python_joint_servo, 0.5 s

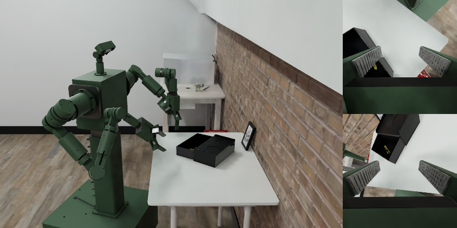R joints 134 -90 42 122 31 -97 -115, 459 -67 128, 44 60 -67, 29 -80 -52, 85. L joints -144 -97 142 -107 -56 134 47, 423 193 118, 0 0 -100, -72 69 0, 85. Torso joints 49. Base. Head 0 50. Camera 1003 -1598 893, -29 89 -34, 95 31 0
right.servo_j([2.346, -1.564, 0.737, 2.124, 0.550, -1.692, -2.008])
right.gripper.move(0.085)
left.servo_j([-2.509, -1.686, 2.477, -1.868, -0.982, 2.345, 0.820])
left.gripper.move(0.085)
torso.move(0.049)
base.move(0.000, 0.000, 0.000)
head.move(0.000, 0.871)

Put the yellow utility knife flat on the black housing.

base.move(0.024, -0.007, 0.007)
head.move(0.000, 0.869)
